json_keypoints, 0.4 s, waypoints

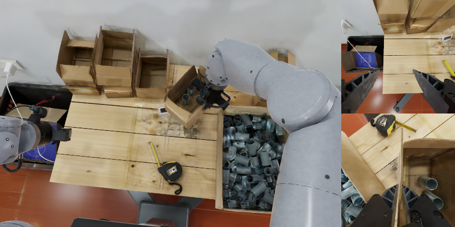R 447 -111 124, -19 14 -97, 60 80 0, 3. L 283 346 193, 34 0 -94, 0 -100 0, 78. Camera 105 -31 942, 35 4 -94, 11 -99 0
{"right": {"points": [470.4, -128.3, 240.9, 440.2, -120.4, 124.5, 454.3, -101.7, 124.5]}, "left": {"points": [241.4, 346.8, 305.3, 282.8, 297.5, 192.8, 282.7, 395.1, 192.4]}}

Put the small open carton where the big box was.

{"right": {"points": [357.7, -39.9, 245.1, 328.9, -29.7, 128.6, 341.2, -14.0, 128.7]}, "left": {"points": [234.3, 414.6, 306.8, 278.1, 366.1, 194.7, 276.9, 464.5, 194.9]}}
